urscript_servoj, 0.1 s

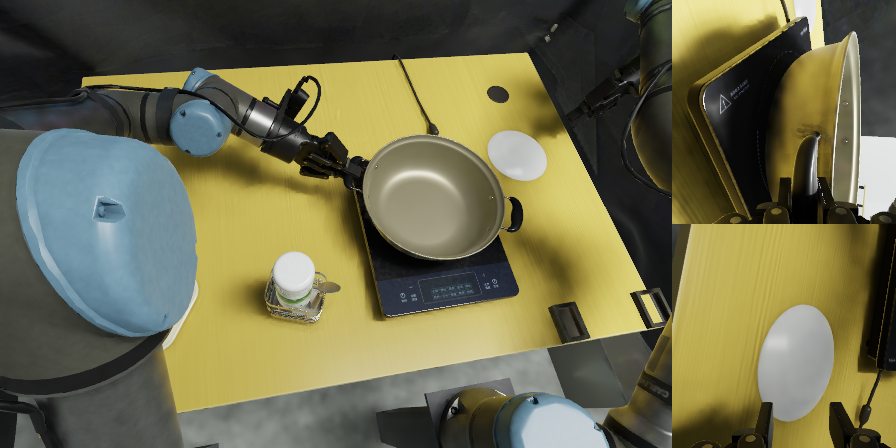R joints -124 -152 -34 -121 120 122, 584 -696 89, -19 71 -68, -18 66 73, 40. L joints -99 -123 -98 -81 27 34, 480 -154 118, -37 -85 -37, -15 -34 93, 18. Camera 85 2 762, 41 -15 -90, -17 -98 9
servoj([-2.1570, -2.6571, -0.5943, -2.1109, 2.0886, 2.1211]) # right
rq_move(138) # right
servoj([-1.7358, -2.1543, -1.7099, -1.4098, 0.4738, 0.6007]) # left
rq_move(202) # left

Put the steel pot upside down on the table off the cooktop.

rq_move(139) # right
servoj([-1.7371, -2.1510, -1.7092, -1.4114, 0.4731, 0.5986]) # left
rq_move(255) # left
